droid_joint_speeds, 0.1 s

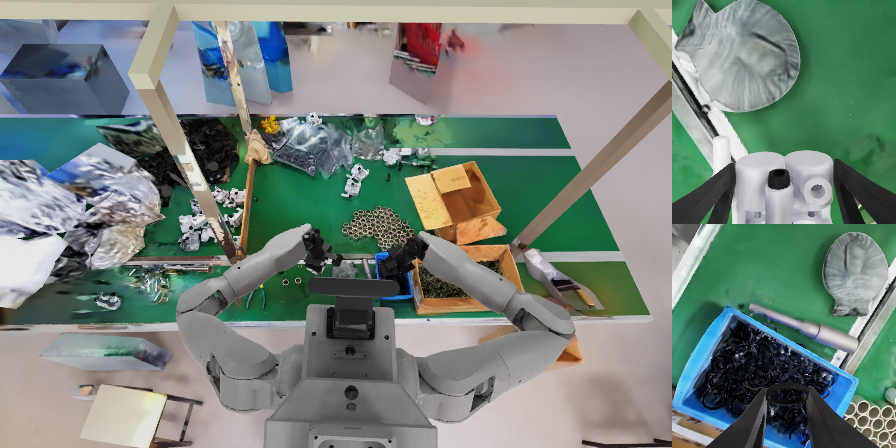R joints -51 -62 72 113 4 -9 68, 455 -176 159, -5 34 -94, 82 56 16, 27. L joints 39 41 -60 -100 -21 24 83, 492 85 95, -11 -22 -97, -91 42 1, 66. Camera -108 38 1422, 51 0 -86, 3 -100 2

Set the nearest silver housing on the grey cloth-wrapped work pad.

[0.08, -0.08, -0.11, -0.03, -0.50, 0.08, -0.14, 0.81, -0.05, 0.11, -0.09, -0.26, -0.03, -0.25, 0.04, 0.72]
